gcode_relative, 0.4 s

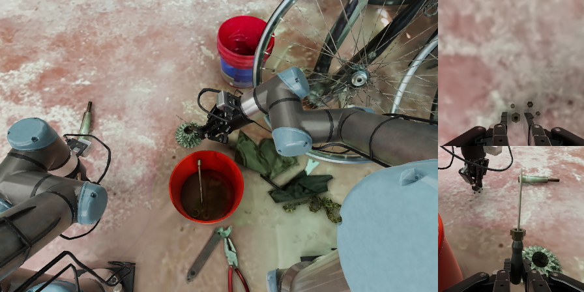R 429 20 110, 0 70 -71, 100 0 -1, 17. L 292 380 14, -13 6 -99, -43 -90 0, 24. Camera 78 5 765, 42 -4 -91, -5 -100 2

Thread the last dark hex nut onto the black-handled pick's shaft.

T1 G91 G1 X0.0 Y0.0 Z0.0 A0.0 B0.0 C0.0 S0.3
T2 G91 G1 X-0.6 Y0.2 Z4.0 A0.0 B0.0 C0.0 S24.8
